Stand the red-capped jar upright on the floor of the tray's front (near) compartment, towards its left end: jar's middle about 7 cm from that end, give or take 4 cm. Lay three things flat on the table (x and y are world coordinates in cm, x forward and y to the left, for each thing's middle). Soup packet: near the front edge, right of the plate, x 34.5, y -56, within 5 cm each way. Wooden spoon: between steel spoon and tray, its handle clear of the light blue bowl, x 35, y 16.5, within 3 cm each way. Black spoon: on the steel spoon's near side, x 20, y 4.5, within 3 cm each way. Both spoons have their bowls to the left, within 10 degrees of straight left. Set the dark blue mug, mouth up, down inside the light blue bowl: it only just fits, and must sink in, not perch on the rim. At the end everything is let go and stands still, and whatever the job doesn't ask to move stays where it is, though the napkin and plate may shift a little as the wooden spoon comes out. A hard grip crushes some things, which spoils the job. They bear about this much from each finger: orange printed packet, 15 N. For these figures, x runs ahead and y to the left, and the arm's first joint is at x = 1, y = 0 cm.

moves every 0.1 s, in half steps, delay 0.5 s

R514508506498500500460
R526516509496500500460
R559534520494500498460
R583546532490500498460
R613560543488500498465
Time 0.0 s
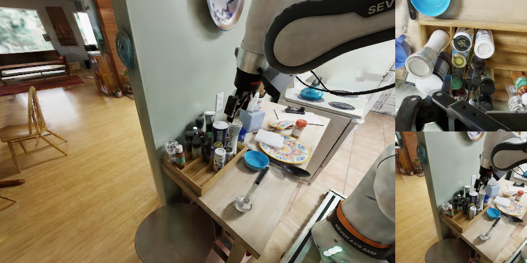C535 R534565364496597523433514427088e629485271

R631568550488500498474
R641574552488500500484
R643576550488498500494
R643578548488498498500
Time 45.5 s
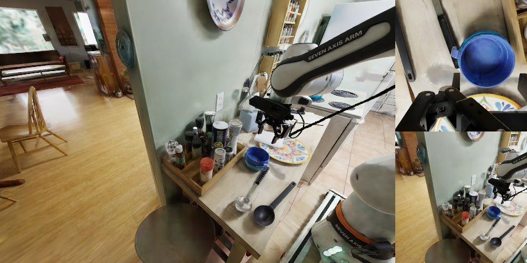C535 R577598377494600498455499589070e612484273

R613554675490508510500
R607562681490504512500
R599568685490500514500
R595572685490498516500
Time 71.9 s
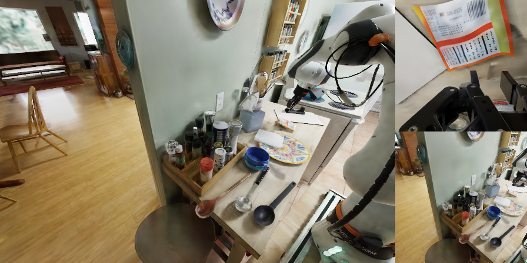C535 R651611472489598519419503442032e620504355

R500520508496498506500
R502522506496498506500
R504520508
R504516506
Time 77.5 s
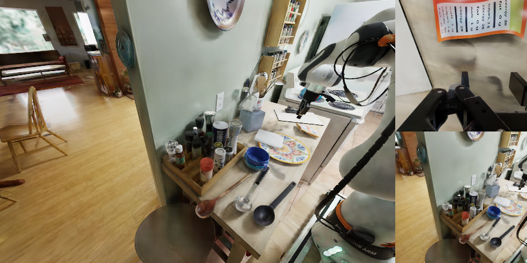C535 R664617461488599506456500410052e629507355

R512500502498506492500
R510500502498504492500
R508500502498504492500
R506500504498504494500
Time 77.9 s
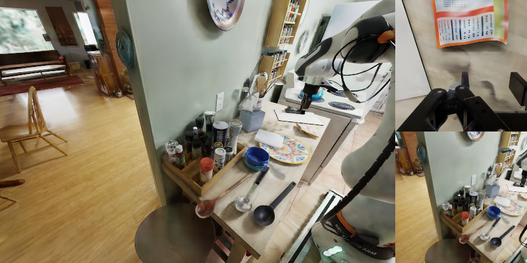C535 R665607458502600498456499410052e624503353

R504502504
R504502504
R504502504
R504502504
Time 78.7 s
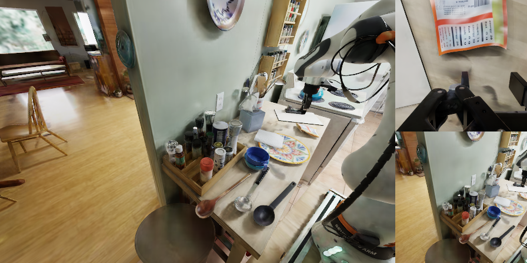C535 R666607458506600497453500412052e623503353

hold
hold
R504504502502510502520
R512510504502520502520
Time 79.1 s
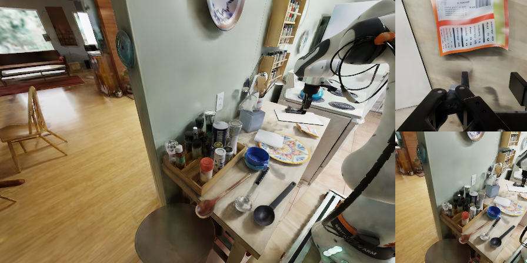C535 R667607458506600497453500412052e623504354

R526520511504542506517
R537528519506558510508
R549538527510578514500
R557546532514592514500
R563548538516600512500
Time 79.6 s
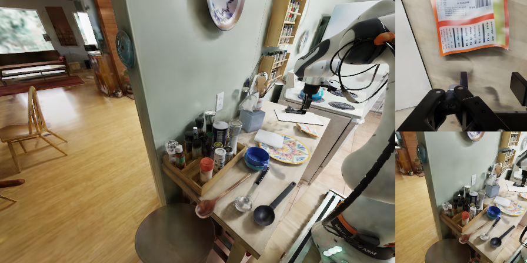C535 R667608458506600497451500413059e623504354

R565550544520602509500
R565548548522604507500
R567548546522606505500
R567550544522604501500
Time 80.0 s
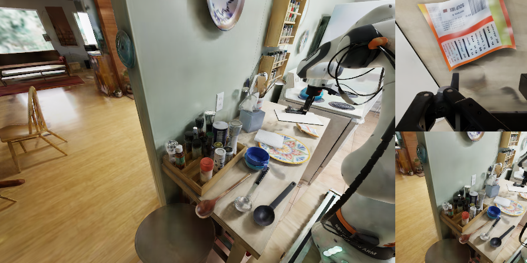C535 R671610459504600497432500427072e625507356

R567550544522600499500
R555560541520580497500
R543570537516560498500
R529572531510536498500
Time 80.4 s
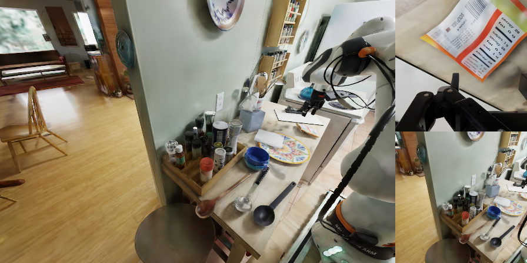C535 R681617463499600504404500470072e628512360

R521568527508520498500
R517562526506512498500
R515556524508508500500
R513544522508506500500
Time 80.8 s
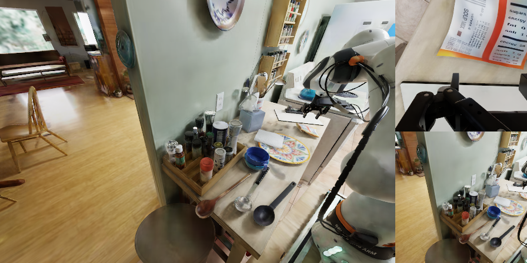C535 R691626469504599512403501523072e630519365

R513534520508504500500
R512520516506504500500
R510510514506504502500
R510502512508504502500
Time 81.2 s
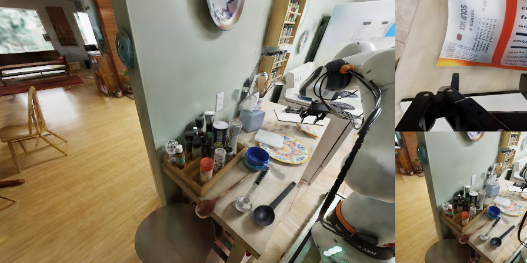C535 R693637471506599513406501533072e631526368

R510500510508504502500
R510500508506504502500
R508500508506502502500
R506502506506502502500
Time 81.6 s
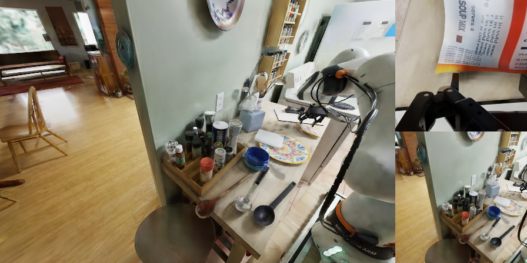C535 R693642472507599513406502534072e631530370

R504502506
R500502504
R498502500
hold
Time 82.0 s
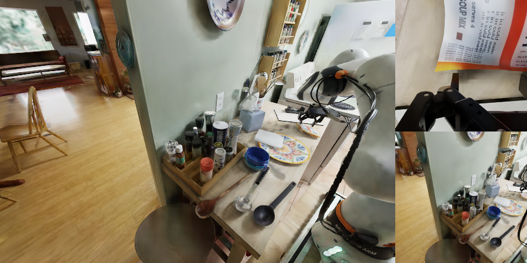C535 R694642473507599513406502534072e631530370

hold
hold
hold
hold
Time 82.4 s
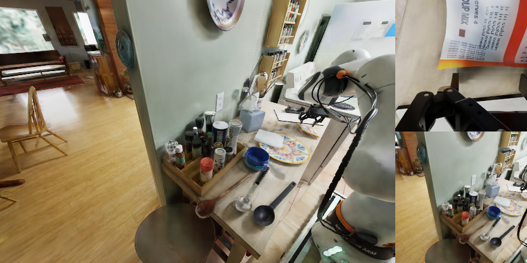C535 R695642473506599516407500536072e632531370

R496498492
R490494484
R483492478
R477490471
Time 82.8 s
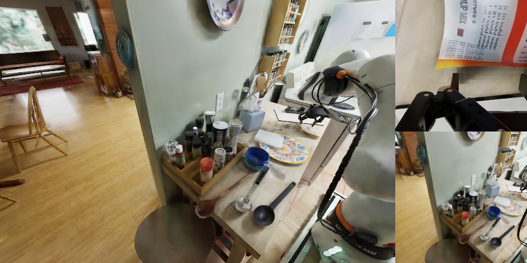C535 R694642474506599516407500536072e632531370

R467488463
R461484455
R457484449
R454484445
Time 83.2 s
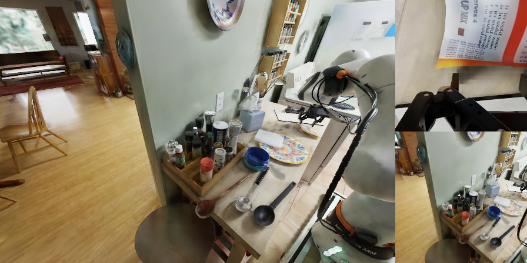C535 R695642474506598516406500535072e632530370

R454484445
R457484447
R469474465
R479464481
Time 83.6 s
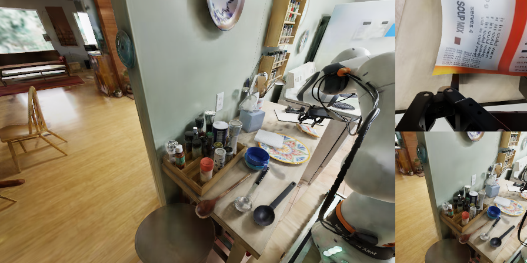C535 R692642472507598517406501535072e630528369

R488430488496500502500
R492404488492500502500
R463404463488498504500
R436414442486496502500
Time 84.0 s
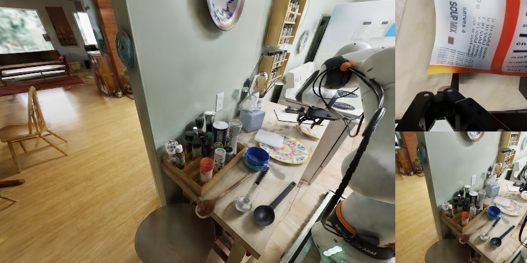C535 R688642467507598517406501535072e628523367

R406448417486494502500
R383478395486492502500
R373496381486490500500
R375502377488490498500
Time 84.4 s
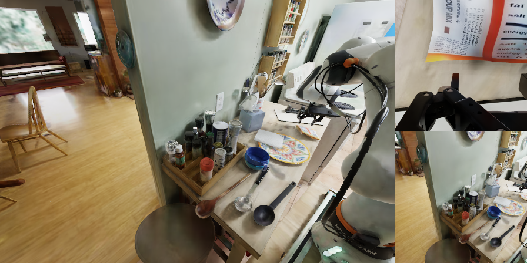C535 R687634468506598517406499534072e626519365

R381502379490492498500
R387500383492492498500
R419510406494496498500
R450522427
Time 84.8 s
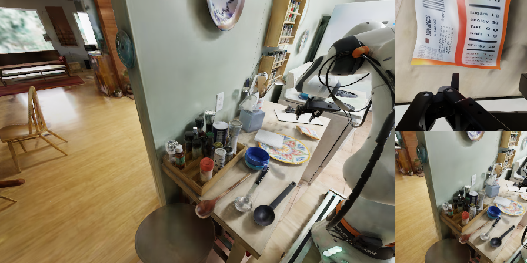C535 R675627462503599514404499528072e622510359

R479530449
R493536464
R497526474
R500518482
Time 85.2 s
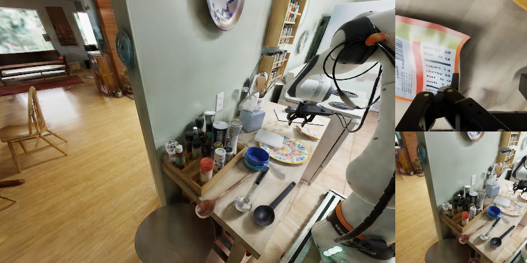C535 R659630452502599510403499522072e616502353

R500496486
R500476488
R506444492
R512414496498504502500
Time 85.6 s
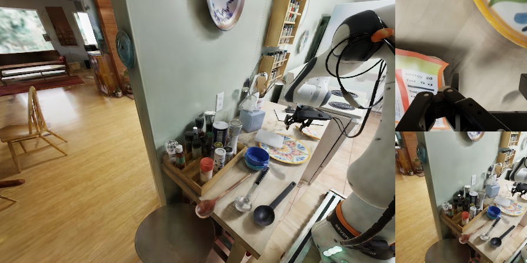C535 R653634445502600509402500520072e614500351

R544390511490504502500
R573380524482504504500
R599386539476504505500
R617402549474504503500
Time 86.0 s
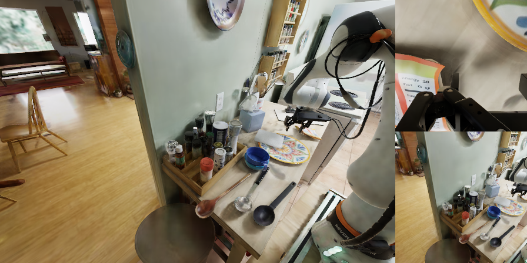C535 R653635444503600509402501520072e614501351

R607432545474502501500
R593460541476500499500
R567484532478500497500
R547494523482500494500
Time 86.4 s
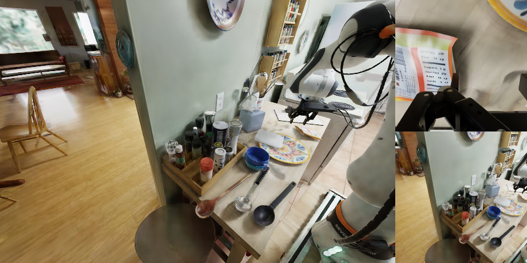C535 R658621448500600508402499520072e616498348

R528498513486500494500
R518498504488500494500
R514496496490500496500
R514494492492502496500
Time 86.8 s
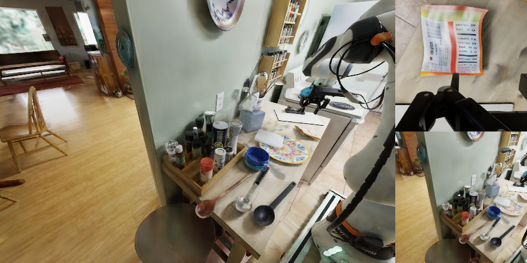C535 R672608454497600500402497522072e622502353

R514492488492502496500
R512492488492502496500
R510494490494502496500
R506498494496502496500
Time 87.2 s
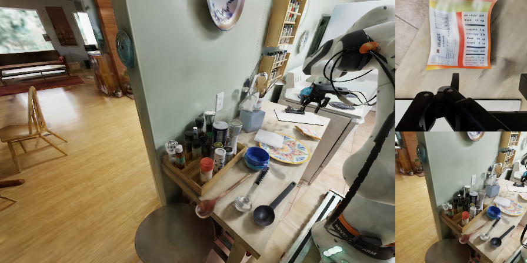C535 R675608458497600497402498521072e624508357

hold
hold
hold
hold
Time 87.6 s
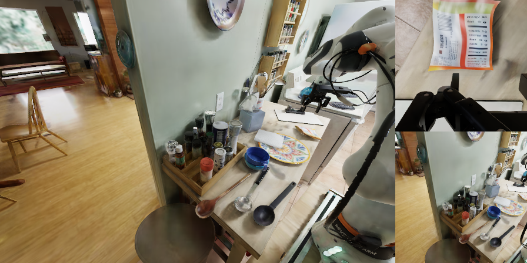C535 R676608457498600494402499521072e624508358

hold
hold
hold
hold
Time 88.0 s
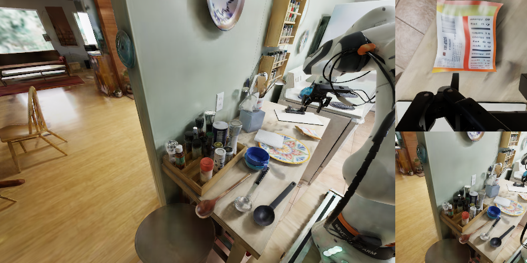C535 R677608457499600493402500521072e624508358

hold
hold
R490510490
R477522481504500500500
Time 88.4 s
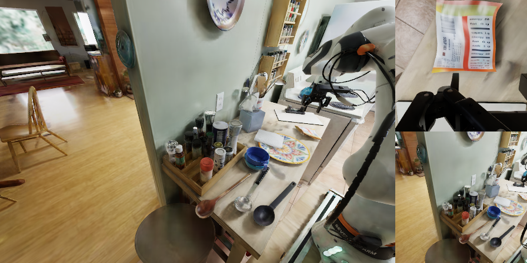C535 R677608457499600493402501522072e624509358

R455544461510500500500
R436562442516500498500
R416572422520500497500
R403574407522502499500
R403570405520502501500
R409568408520502503500
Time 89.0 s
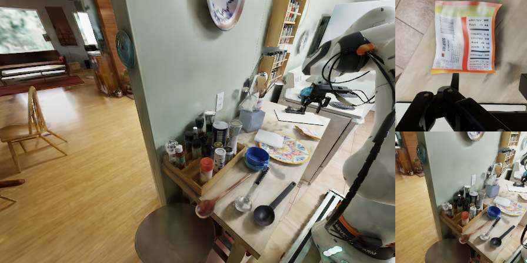C535 R676609456500600493402501521072e623508358

R432556432516502504500
R455544451512502504500
R473534471510502504500
R482528482508500504500
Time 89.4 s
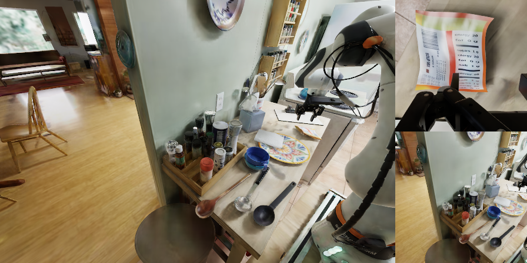C535 R668622450504600500402504521072e618503354

R486528488508500504500
R490530492506498504500
R494514494506498504500
R496494496506498504500
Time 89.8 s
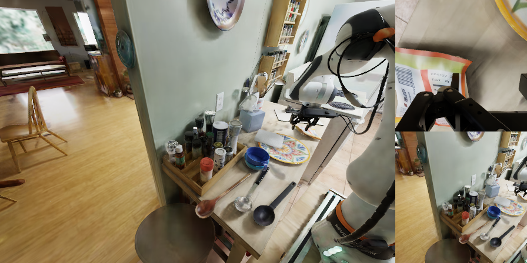C535 R660631442504600504402503522072e615500350

R498466498506498504500
R500442500506498504500
R514406506502498504500
R528380505496498506500
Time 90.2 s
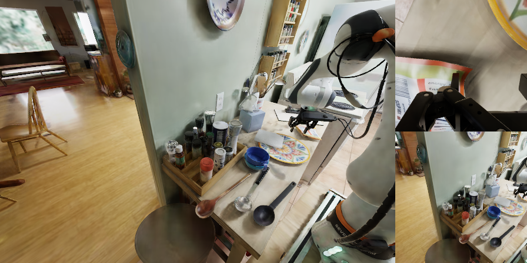C535 R658635440504600505403503523072e615500350

R552366513488498506500
R571366520482500508500
R571392520480500507500
R565420522482500504500
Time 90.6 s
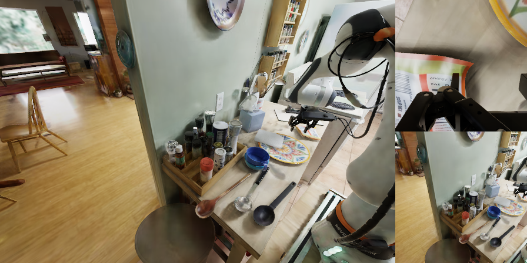C535 R659633441504600507403502523072e616499349

R547456519486498502500
R533482519490498502500
R518500516492496502500
R510506510496496502500
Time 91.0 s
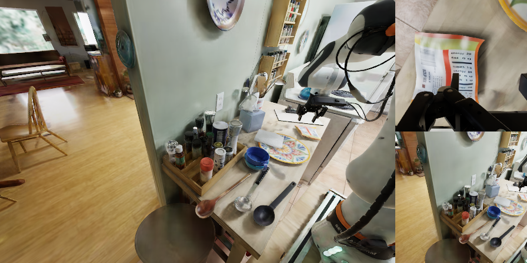C535 R666614443501600501403501522072e618496346

R506506508
R504502504
hold
hold
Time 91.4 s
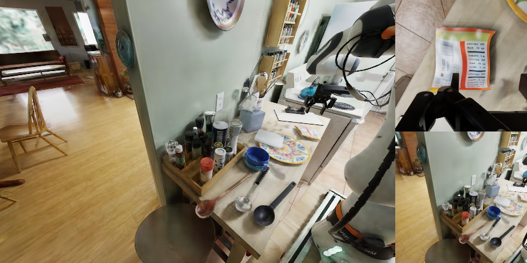C535 R673604445499600495403501524072e621498347

hold
hold
R496502502
R494504504
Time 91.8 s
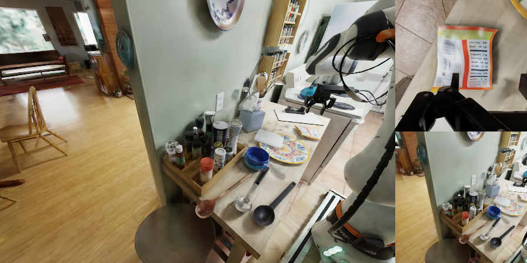C535 R674605446500600493403501523072e621499349

R494502502
R496500502
hold
hold
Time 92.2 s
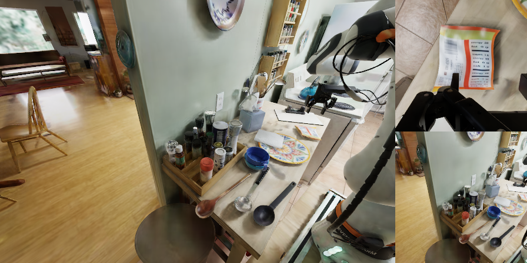C535 R675605446499600493402501522072e621499349

hold
hold
hold
hold
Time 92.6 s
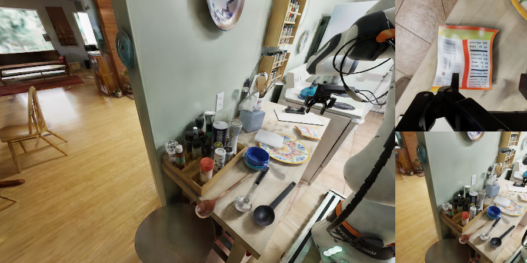C535 R674605446499600493402500522072e622500349

hold
hold
hold
hold
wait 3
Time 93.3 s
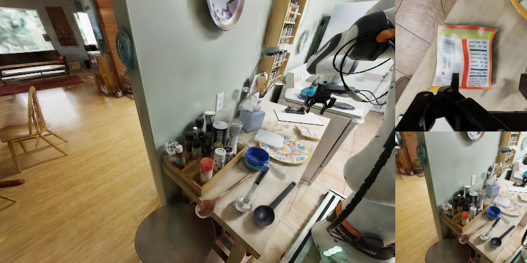C535 R674605446498600493402500522072e622500349

done
